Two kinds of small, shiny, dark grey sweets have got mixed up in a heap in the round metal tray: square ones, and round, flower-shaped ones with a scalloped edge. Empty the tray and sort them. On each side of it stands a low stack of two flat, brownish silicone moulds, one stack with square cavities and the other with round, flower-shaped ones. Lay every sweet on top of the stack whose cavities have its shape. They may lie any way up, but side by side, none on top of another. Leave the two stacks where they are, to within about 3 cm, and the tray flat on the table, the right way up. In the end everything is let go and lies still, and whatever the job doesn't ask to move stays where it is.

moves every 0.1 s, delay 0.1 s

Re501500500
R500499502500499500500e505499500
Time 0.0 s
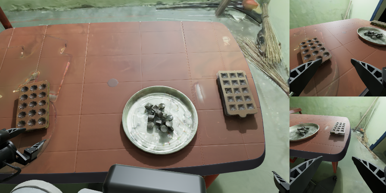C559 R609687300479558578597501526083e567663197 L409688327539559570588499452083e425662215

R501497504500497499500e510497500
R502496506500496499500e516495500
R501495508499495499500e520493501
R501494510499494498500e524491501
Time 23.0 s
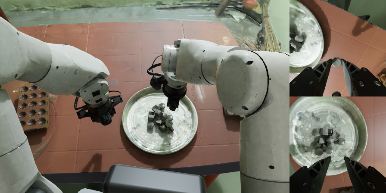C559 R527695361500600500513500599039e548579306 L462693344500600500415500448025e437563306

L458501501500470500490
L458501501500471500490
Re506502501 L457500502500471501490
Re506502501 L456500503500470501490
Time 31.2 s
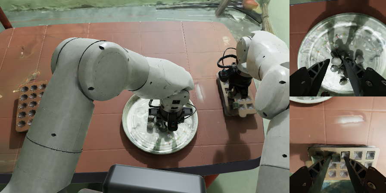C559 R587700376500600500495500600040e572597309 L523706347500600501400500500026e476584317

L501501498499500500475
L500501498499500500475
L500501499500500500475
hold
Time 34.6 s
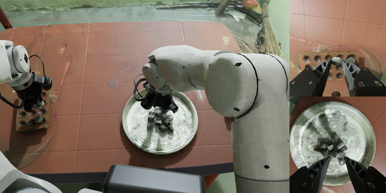C559 R515698358500600500430500572040e544581307 L403695360500600500518500402025e410576302

Re508501502 L495500500
Re507501501 L498500500
L498500500
L498500500
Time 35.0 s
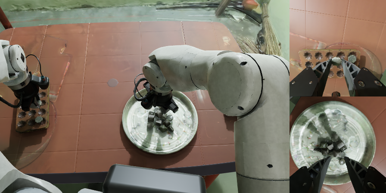C559 R515698358500600500430500572040e545581307 L402695360500600500518500402025e410577302

L498500500
hold
hold
hold
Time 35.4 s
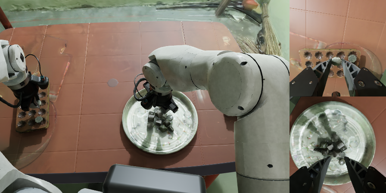C559 R515698358500600500430500572040e545582307 L401695360500600500519500402025e410577302

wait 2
R500508499500503500500 L500506500
R498515498500505500500 L500512500
R498516498 L501512501
R499514499 L501509502
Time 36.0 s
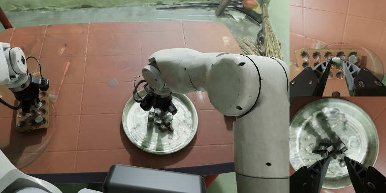C559 R515702357500600500433500574040e545584308 L401699360500600499519499402025e409579303

R500511500 L501507502
R500509500e505508503 L501506501
R500504501501499500460e506505502 L501502501501500500515
R499501500500500501460 L501500502501500500515
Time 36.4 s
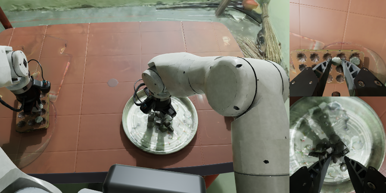C559 R515706357501600500433500574025e546587309 L401701360500600500519500402027e409580304

R499500500500500501475 L501499501500500500512
R499500500500500500477
R499500500500500500477
R499500500500500500477
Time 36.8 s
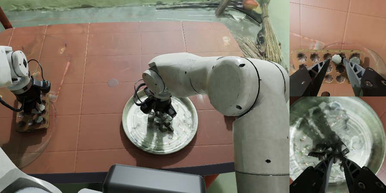C559 R515705357500600500433500574024e547586309 L401701360500600500519500402039e410579304

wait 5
R500492500 L500493500
R500484500 L500486500
R506470501 L511477499500501500500
R514460501 L521473497500502500500
R538470505500506500490 L540484495500514500500
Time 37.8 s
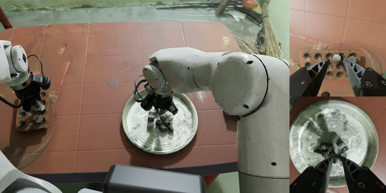C559 R518695357500600500433500574024e550581307 L406692360500600500518500402039e412575302

R558486507500511500490 L553498492500524500500
R571498507500514500490 L556503491499529499500
R571500507501516500490 L549502492499530500500
R572502506500518500490 L544503493500529500500
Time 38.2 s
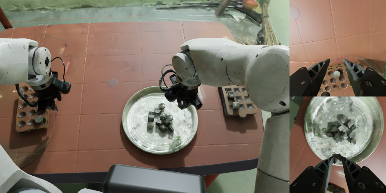C559 R543692360500600500448500586024e563576304 L426691358499600500479500402039e418569303

R571502507500519500490 L542503493499529499500
R571502507500519500490 L539503493499529500500
R571503506500519500490 L537502494500529500500
R571503507500517500490 L536502493499529500500
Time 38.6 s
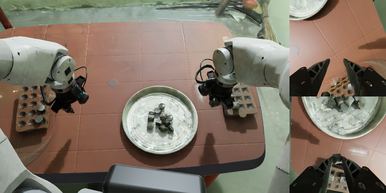C559 R572693362499600500473499596024e576579301 L443692355500600501440500420039e426567306

R570503507500516499490 L536502494499529500500
R561503506500513499490 L536503494500529500500
R552502505500510500490 L535503494500529500500
R536502503500506500490 L536502494499529500500
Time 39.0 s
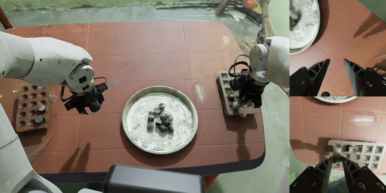C559 R596693364500600500492500600024e584584300 L457693353500600501412500453039e433567309

R525501502500503500490 L537502494499529500500
R512501500 L537502495500529500500
R506501500 L538502495500529500500
L541502495499529500500
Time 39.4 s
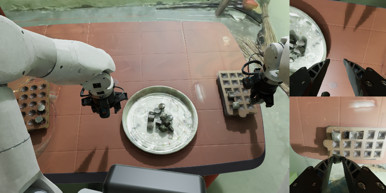C559 R603694365500600500494500600024e587587300 L473694351500600501400500495039e442567311

L543502496499529499500
L549502496500528499500
L554502495500528500500
L551504494500519500500
